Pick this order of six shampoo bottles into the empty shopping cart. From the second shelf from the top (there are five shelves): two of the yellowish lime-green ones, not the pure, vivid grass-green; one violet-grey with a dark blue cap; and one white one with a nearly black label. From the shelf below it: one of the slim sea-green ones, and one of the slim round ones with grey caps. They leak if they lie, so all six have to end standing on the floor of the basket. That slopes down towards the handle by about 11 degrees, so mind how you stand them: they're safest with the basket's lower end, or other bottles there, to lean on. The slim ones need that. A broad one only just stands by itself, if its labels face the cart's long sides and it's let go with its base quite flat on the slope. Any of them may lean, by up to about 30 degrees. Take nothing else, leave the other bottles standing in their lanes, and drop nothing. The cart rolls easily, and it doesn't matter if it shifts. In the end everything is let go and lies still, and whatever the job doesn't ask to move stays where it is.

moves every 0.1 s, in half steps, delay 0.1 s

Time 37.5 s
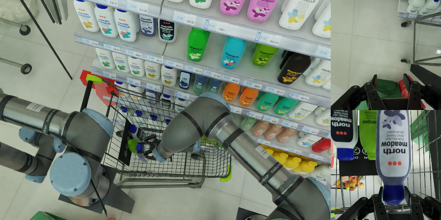C568 R456873343404529497503498400048 L349869349501600504599500485062

R418624465495486483490
R426610487497492480490
R437588499497496482490
R448572506498498484490
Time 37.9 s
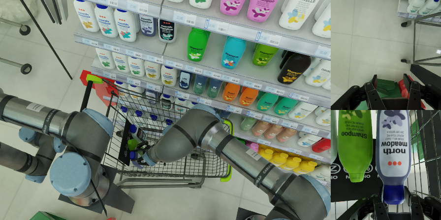C568 R447885340407536492507496400048 L349869349501600504599500485062

R464548506499500488523
R476530502500500492523
R486516502499500496523
R492508500499500498523
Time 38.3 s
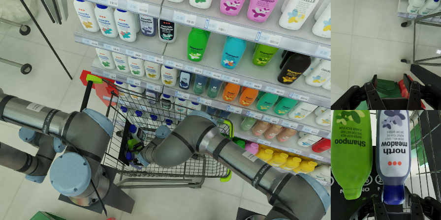C568 R443891341409540492507495400049 L349869349501600504599500485062

R496504499499500498521
R499504498499500498505
hold
hold
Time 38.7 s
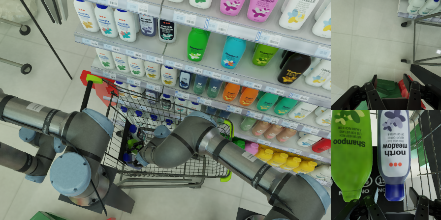C568 R443891341409541492507495400071 L349869349501600504599500485062

hold
hold
hold
R520486497
R540472495
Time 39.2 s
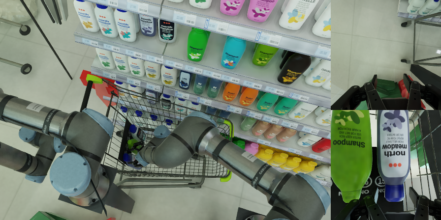C568 R443892341409541492507495400071 L349869349501600504599500485062

R557434497501504502500
R567398502502506506500
R561354512503514510500
R552318523503522512500
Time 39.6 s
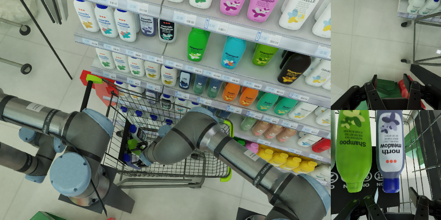C568 R450884340409540493505495400071 L349869349501600504599500485062

R544292532504528514500
R540274539504532515500
R545268542506536515500
R550264544506538515500
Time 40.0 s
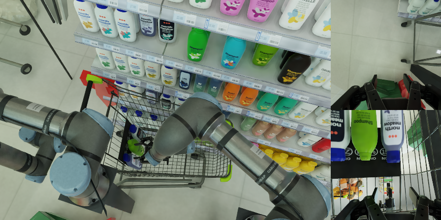C568 R455860344406535505494497400071 L349869349501600504599500485062

R561266548506540515500
R570268549506544513500
R583274552506546513500
R593278553507550511500
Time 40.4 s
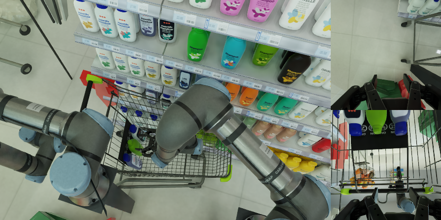C568 R462832350407530522477499403071 L349869349501600504599500485062

R608284553507552509500
R618290553507554509500
R632300551506556507500
R642306550504558507500
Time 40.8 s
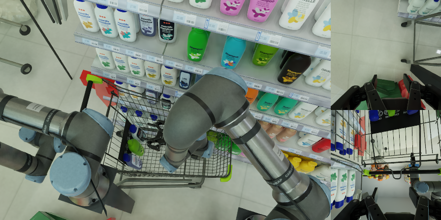C568 R475807356413526542456500410071 L349869349501600504599500485062

R654316547504558505500
R664324546504560505500
R673332542503560503500
R680336538503562503500
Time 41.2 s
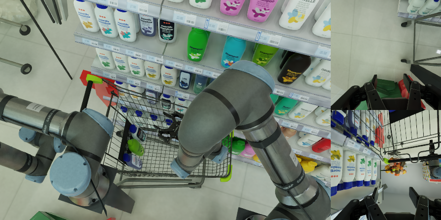C568 R494785362426524562436500423071 L349869349501600504599500485062

R685342532502562501500
R688346527502562501500
R692348520502560501500
R693350516502560501500
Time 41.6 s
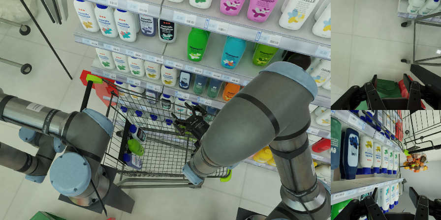C568 R516766366444523580418501442071 L349869349501600504599500485062

R696350511501560502500
R697352506501560502500
R697354500501558502500
R698354496502558501500
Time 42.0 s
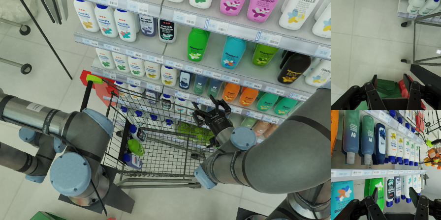C568 R539748368465522591407500465071 L349869349501600504599500485062

R696354498502560501500
R698354502502562501500
R693354522502566501500
R688354542502568501500
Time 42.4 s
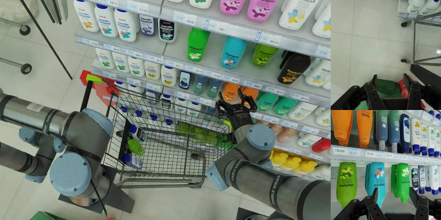C568 R562731368489522597401500489071 L349869349501600504599500485062

R666364567502568499500
R646374585502568499500
R612398583502558499500
R584418579501548502500
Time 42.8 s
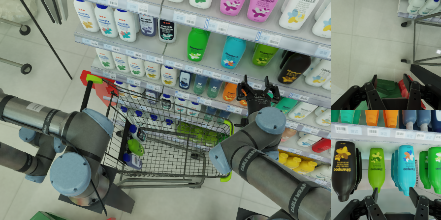C568 R582715377517521596402501517071 L349869349501600504599500485062

R555446556501532502500
R533466537501520502500
R518482520500510500500
R509490510
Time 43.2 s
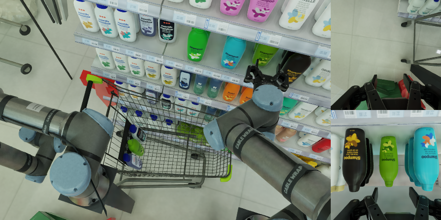C568 R588709383529521593405500530071 L349869349501600504599500485062

R504494505
R503496503
hold
hold
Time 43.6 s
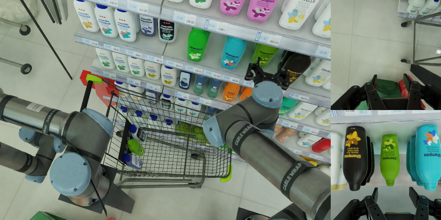C568 R589709384530521593405501531071 L349869349501600504599500485062

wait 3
R505502517502500499500
R511504534504500499500
R522504566508500498500
R532506593510500497500
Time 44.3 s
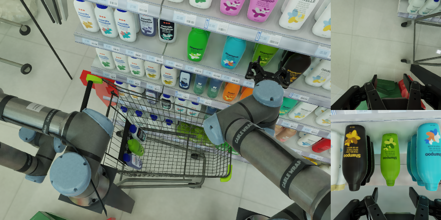C568 R590709388530520593405501531071 L349869349501600504599500485062

R539506614512500497500
R545508625512500497500
R545508627512500497500
R545508625512500497500
